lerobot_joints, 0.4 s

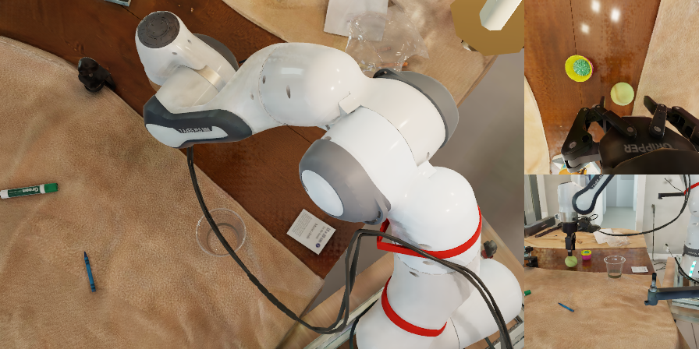R joints -12 29 20 -114 -16 140 1, 605 80 79, 0 -1 -100, -31 95 -1, 87. Camera 88 259 1393, 23 -16 -96, -59 -80 0
{"j1.pos": -11.7, "j2.pos": 28.7, "j3.pos": 19.9, "j4.pos": -113.6, "j5.pos": -15.7, "j6.pos": 140.0, "j7.pos": 0.7, "grip.pos": 97}

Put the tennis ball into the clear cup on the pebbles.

{"j1.pos": -11.7, "j2.pos": 29.2, "j3.pos": 20.1, "j4.pos": -112.7, "j5.pos": -15.5, "j6.pos": 139.7, "j7.pos": 0.6, "grip.pos": 97}
